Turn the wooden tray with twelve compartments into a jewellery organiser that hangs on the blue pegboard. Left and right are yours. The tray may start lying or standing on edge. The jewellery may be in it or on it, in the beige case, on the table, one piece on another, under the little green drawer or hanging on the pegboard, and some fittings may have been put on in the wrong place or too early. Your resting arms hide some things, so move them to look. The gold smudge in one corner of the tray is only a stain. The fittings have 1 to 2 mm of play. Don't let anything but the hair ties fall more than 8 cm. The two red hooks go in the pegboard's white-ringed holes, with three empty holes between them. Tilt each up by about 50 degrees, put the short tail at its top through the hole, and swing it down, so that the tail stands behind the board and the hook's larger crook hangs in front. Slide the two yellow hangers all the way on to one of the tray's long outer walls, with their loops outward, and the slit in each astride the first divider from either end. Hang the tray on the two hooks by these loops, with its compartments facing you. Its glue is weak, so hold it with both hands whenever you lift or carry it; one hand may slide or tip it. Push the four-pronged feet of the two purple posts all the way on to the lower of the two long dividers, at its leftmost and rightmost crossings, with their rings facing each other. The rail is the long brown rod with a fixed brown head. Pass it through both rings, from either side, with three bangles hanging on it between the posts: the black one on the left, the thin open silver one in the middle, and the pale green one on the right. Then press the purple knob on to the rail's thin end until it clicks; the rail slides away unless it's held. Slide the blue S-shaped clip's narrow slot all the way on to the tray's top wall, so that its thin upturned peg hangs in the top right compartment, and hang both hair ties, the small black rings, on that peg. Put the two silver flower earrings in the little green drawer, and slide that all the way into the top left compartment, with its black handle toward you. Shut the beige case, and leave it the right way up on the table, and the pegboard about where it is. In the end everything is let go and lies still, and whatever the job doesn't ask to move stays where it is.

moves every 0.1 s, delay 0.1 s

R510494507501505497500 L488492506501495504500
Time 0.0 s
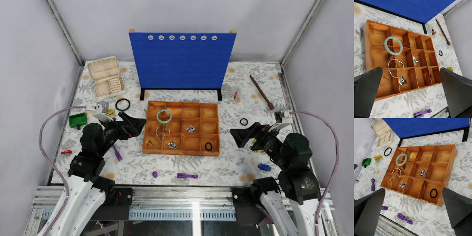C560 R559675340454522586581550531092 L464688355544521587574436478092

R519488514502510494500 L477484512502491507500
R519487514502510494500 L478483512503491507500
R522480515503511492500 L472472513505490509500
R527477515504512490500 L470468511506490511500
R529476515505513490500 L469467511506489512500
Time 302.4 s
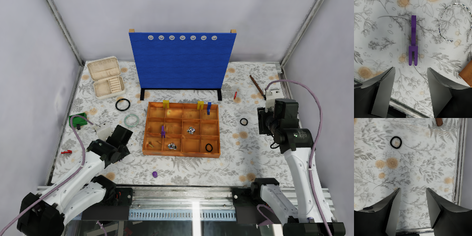C560 R592694355511569571598479505040 L438730336471583547585500553052

R494489507507497503500
R494489507507497503500
R494490507506497503500
R495490507506498503500
R495489507507498503500
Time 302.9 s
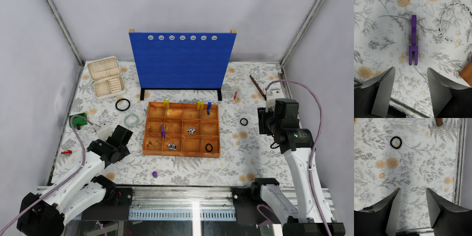C560 R592694355511569572598479505040 L438730336471583547585500553052

R495489507507497503500
R494490507506497503500
R494489508507497503500
R494489508507497503500
R494490508506497503500
R494490507506497503500
R494490507506497503500
R494490507506497503500
R494490507506497503500
R497490504509502508500
R501491500510506511500
R503492497510508512500
R502494498507506509500
R500496499506505509500
R500498498505506510500
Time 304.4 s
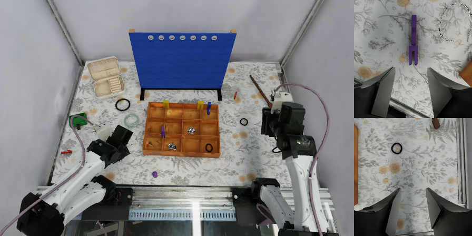C560 R593692354511564576599488496040 L438730336471583547585500553052

R503499496506508511500
R503497496507508511500
R501497498506505508500
R498497501504502506500
R497497503503500504500
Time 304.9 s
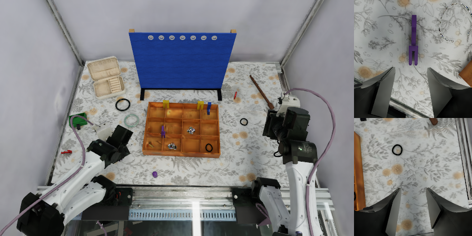C560 R595692351513561578599498486040 L438730336471583547585500553052

R498497504502500503500
R498496503503500502500
R499496503
R499496503
R499497503
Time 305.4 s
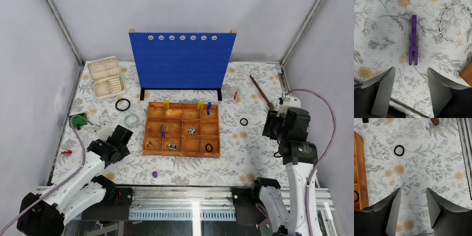C560 R594692351512561578599500485040 L438730336471583547585500553052

R499497503
R499497503
R499497503
R499497503
R499497503
R499497503
R499497503
R499498502
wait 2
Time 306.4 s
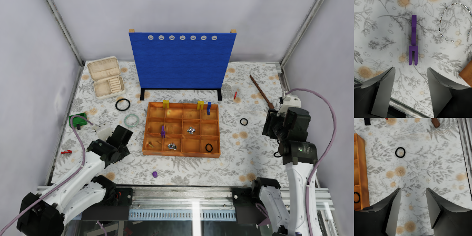C560 R594692352511560579599500486040 L438730336471583547585500553052

hold
L500502503
L499504504499501500500
L499506507
L500505507
L501505509
L502504510
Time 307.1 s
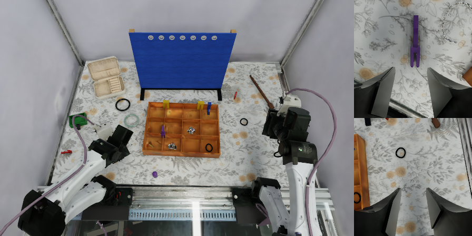C560 R594691352511559580599501486040 L437732336469584545585503553052

L502504509
L503501508
L504500507
L504500506
L504500505
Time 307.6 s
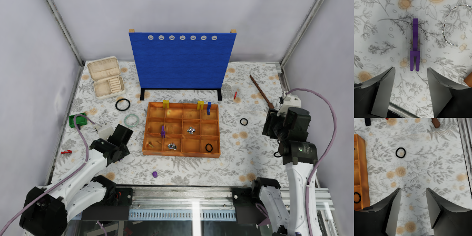C560 R594691352511559580599501486040 L437733338469583545585503553052

L504500504
L504500504
L503500504
L503500504
L503500504
L504500504
L504500503
L504500503
L503500502
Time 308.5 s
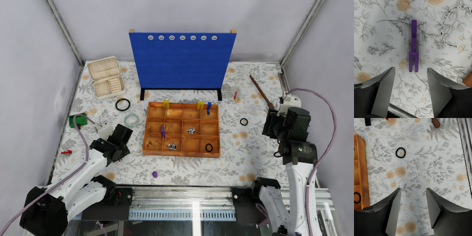C560 R594691352511559580599501486040 L437733338469583546585503553052

L503500502
L503500502
L503500502
L503500502
L503500502
L502500502
L501500502
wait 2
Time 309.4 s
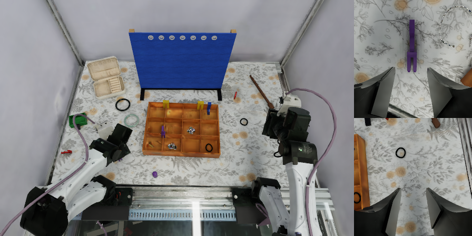C560 R594691352511559580599501486040 L437733339471584546585501552052

hold
L499506503
L497511505
L497513506
L498511508
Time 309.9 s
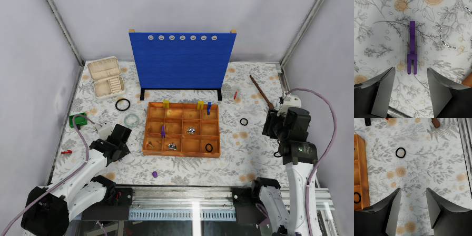C560 R594691352511559580599501486040 L436736339470584545585502553052

L500508509
L500507510
L500507508
L500507507
L500507507501501500500
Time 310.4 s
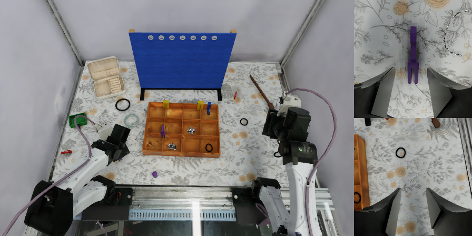C560 R594691352511559580599501486040 L435740341470584545585502553052

L500505507
L500503505
L501500504
L501499503
L501499502
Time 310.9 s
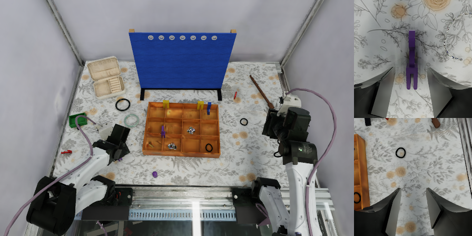C560 R594691352511559580599501486040 L435741342471584545585502552052

hold
hold
L500499501501500500460
L500499501501500500460
L500499501501500500467
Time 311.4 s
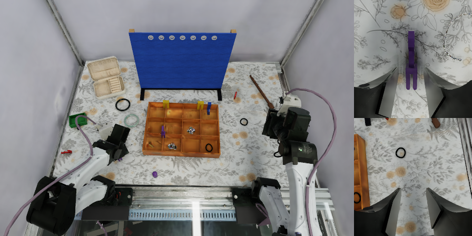C560 R594691352511559580599501486040 L435741342471584546585502552017

L500500501501500500491
L500500501501500500491
L500500501501500500492
hold
hold
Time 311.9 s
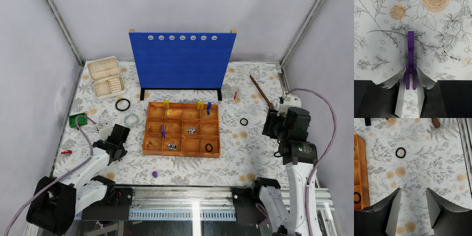C560 R594691352511559580599501486040 L435741342471584546585501552017

hold
hold
hold
R493496504499492497507 L500490500
R486493507499485494507 L501481501
R479488511499478491506 L509474508501507498490
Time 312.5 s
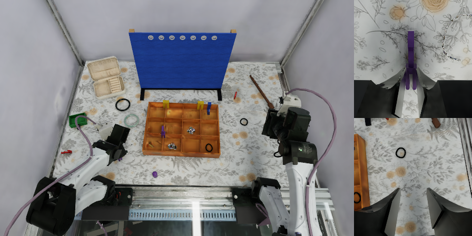C560 R593691352510560580599500488047 L435741342471584546585501552017

R474483513500474489500 L518469516503514496490
R472482513500472489500 L526470522505520495490
R472483511501472488500 L530475523506524494490
R472484510501472488500 L532476525508526494490
R470484509501472488500 L535475529511528494490
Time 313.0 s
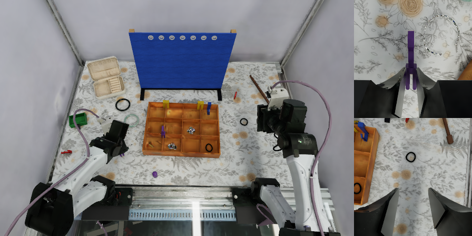C560 R585687358493560580598488518048 L441735347483583553593496536017

R470484509501472488500 L537471532514529494490
R469485507502472489500 L539468534516530494490
R469487505502472489500 L540466533517530494490
R467487503502471489500 L541464532518530495490
R466486504503471489500 L541463531519529495490
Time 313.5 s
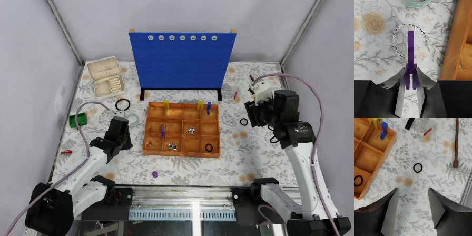C560 R574682362476560576586476546048 L450731354504577563599490506017

R465487504503471489500 L541461530520529496490
R465489502504471489500 L539460529521529496490
R464488501504471490500 L539459528522529497490
R463488500505471490500 L539458526523528497490
R462488500505471491500 L538458524523528498490
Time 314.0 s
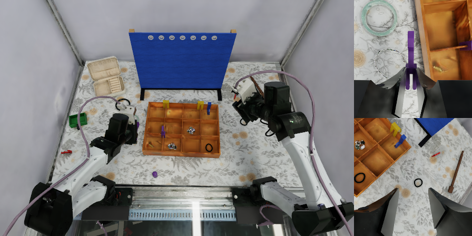C560 R562678366459560569564465569048 L459724361525565572596490475017

R461489498505471491500 L538458521524528499490
R461489497506471491500 L537458519524527499490
R460489496506471491500 L537458516525527499490
R460490495507471492500 L536458514525526500490
R459490493507471492500 L535459511525526500490
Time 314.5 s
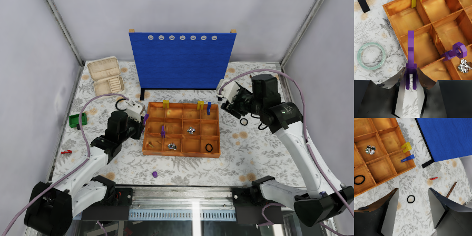C560 R548674368445560558535454581048 L468714366544549575586500449017

R458491492507471493500 L534460509525525501490
R456490490508471494500 L533461507526525501490
R456491490508471494500 L532461504527524502490
R456492488508471494500 L531461502527524502490
R455491487509471495500 L531462500527523502490
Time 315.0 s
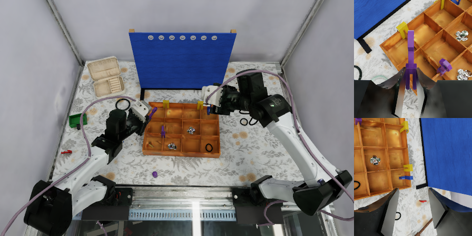C560 R533672367433559545505444583048 L476705369561532573571519432017

R453493485509471496500 L529462498527523502490
R453494482509471496500 L528462495528522502490
R451494482510471497500 L527463493528521502490
R454494483509473498500 L526464492527520502490
R464495485508478499500 L522469493522517501490
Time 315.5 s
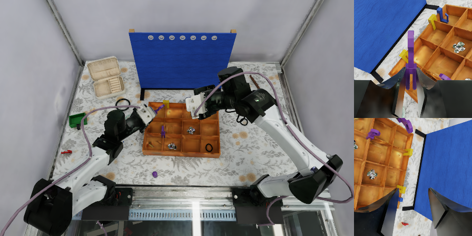C560 R516671363425559528477436574048 L482696369574515566556541428017

R468496488507483500500 L520471492520515501490
R472496489506486501500 L518474491519513501490
R473496490505487501500 L517476490518512501490
R476496492504489501500 L515479490516511501490
R482495493503492501500 L512482492512509500490
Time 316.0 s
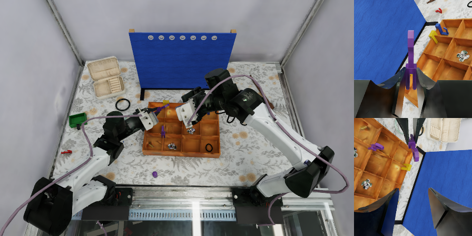C560 R508673361422559520466433566048 L486689368580506559546556431017

R487494493502494502500 L512483492511509500490
R491493493501495502500 L512483492511509500490
R493493494501495502500 L512483492512509500490
R493494494501495501500 L512483492512509500490
R494494494501495501500 L512484491512509501490
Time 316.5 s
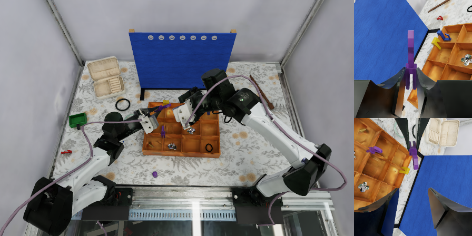C560 R506672361422559520465432564048 L488686367583501555542563435017

R494494494500496501500 L512486492510509501490
R494495494500496501500 L511488492508508500490
R494496494500496501500 L509490493505506500490
R494496494500496501500 L508491494504505499490
R494496494500496501500 L508492495503505499490
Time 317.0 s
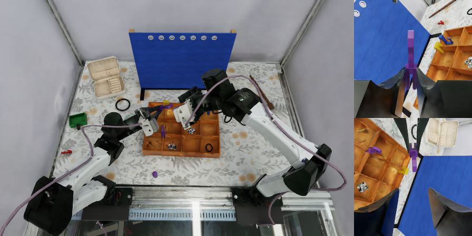C560 R506672361421559520465431564048 L489684366585499552539568438017

R494496494500496501500 L507492495503505499490
R494496494500496501500 L507493495503505499490
R494496494500496501500 L507493495503504499490
R494497494500496501500 L507494495502504499490
R496498495499497500500 L506495496502504500490
